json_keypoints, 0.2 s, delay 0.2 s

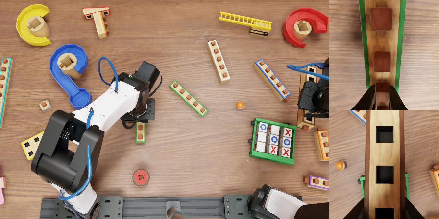R 271 -354 220, 29 -9 -95, -31 -95 -1, 31. L 278 103 46, -1 -3 -100, 1 -100 3, 13. Camera 26 42 910, 31 -2 -95, -1 -100 2
{"right": {"points": [236.3, -343.3, 334.9, 278.7, -329.4, 220.6, 262.6, -378.2, 220.2]}, "left": {"points": [279.8, 106.6, 165.7, 278.2, 87.0, 46.2, 277.9, 119.7, 45.3]}}

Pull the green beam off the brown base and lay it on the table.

{"right": {"points": [236.7, -343.8, 334.4, 273.7, -345.5, 219.8, 267.4, -364.5, 219.8]}, "left": {"points": [278.4, 103.8, 150.7, 277.6, 92.8, 30.8, 277.6, 112.8, 30.6]}}
